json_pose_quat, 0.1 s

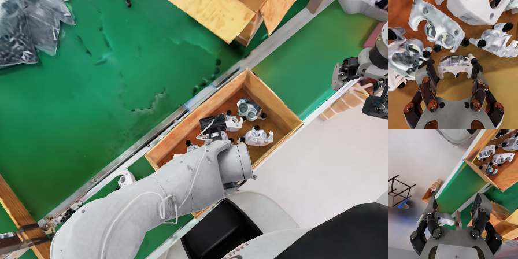R 212 -454 292, -11 13 -99, 75 66 0, 89. L 268 -157 65, 10 -21 -97, -42 -90 15, 80. Camera 229 -9 958, 18 -13 -98, -60 -80 0
{"right": {"position": [0.212, -0.454, 0.292], "rotation": [0.077, -0.413, -0.907, -0.036], "gripper": 0.089}, "left": {"position": [0.268, -0.157, 0.065], "rotation": [0.092, 0.971, -0.209, 0.072], "gripper": 0.080}}

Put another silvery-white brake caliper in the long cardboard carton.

{"right": {"gripper": 0.088}, "left": {"position": [0.267, -0.158, 0.065], "rotation": [0.088, 0.971, -0.209, 0.071], "gripper": 0.095}}
